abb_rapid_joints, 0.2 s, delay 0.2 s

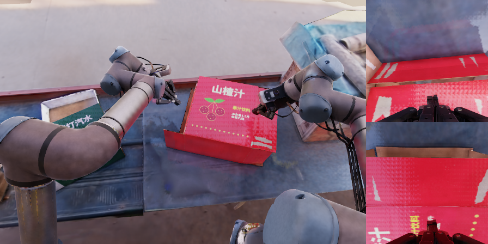R joints 63 -90 109 -105 -66 -100, 510 -295 221, 12 41 -90, -95 30 0, 1. L joints 70 -50 77 -109 -142 101, 629 1 145, -36 -71 -61, 89 -45 0, 2. Camera 60 25 995, 48 -4 -87, -8 -100 0
T_ROB_R: MoveAbsJ [63.3,-90.3,109.5,-104.5,-65.6,-99.6], vmax, fine, tool0;
T_ROB_R: g_MoveTo 0.5;
T_ROB_L: MoveAbsJ [70.2,-49.9,77.0,-108.8,-141.5,101.2], vmax, fine, tool0;
T_ROB_L: g_MoveTo 1.9;

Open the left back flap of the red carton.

T_ROB_R: MoveAbsJ [66.4,-88.0,108.9,-107.7,-65.4,-96.3], vmax, fine, tool0;
T_ROB_R: g_MoveTo 0.3;
T_ROB_L: MoveAbsJ [70.7,-44.0,70.8,-103.9,-146.2,106.1], vmax, fine, tool0;
T_ROB_L: g_MoveTo 0.0;
